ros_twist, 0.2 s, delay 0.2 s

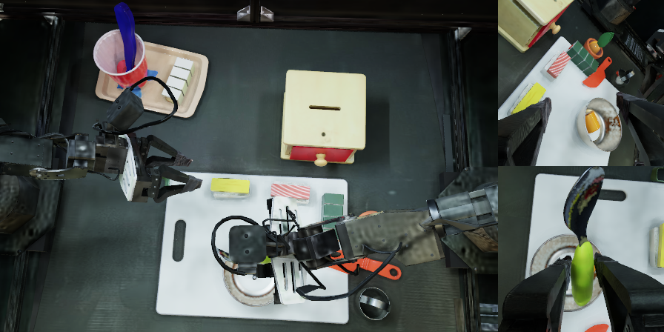R -96 -8 167, -8 60 -80, 100 9 -3, 19. L 32 92 202, 7 -90 -43, -68 -36 64, 60. Camera -143 -11 924, 25 1 -97, 4 -100 0

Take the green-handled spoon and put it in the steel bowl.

right_twist: {linear: {x: -0.047, y: 0.000, z: -0.108}, angular: {x: -0.48, y: -0.14, z: 0.56}}
right_gripper: {position: 0.000}
left_twist: {linear: {x: 0.000, y: 0.002, z: -0.001}, angular: {x: 0.00, y: 0.00, z: 0.00}}
left_gripper: {position: 0.062}
